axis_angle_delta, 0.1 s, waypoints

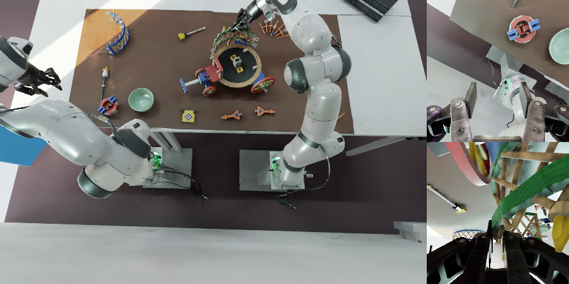R 646 -68 184, -17 69 -71, -98 -17 6, 13. L 168 650 367, 1 0 -100, 51 -86 1, 55. Camera -219 11 1142, 25 1 -97, 3 -100 0

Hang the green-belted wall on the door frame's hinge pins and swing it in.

right position: -0.1 0.0 -0.3; rotation: 0.23 -0.97 0.10 1.2; gripper: 0.0
left position: 0.0 0.0 0.0; rotation: -0.09 -0.32 -0.94 0.8; gripper: 5.5
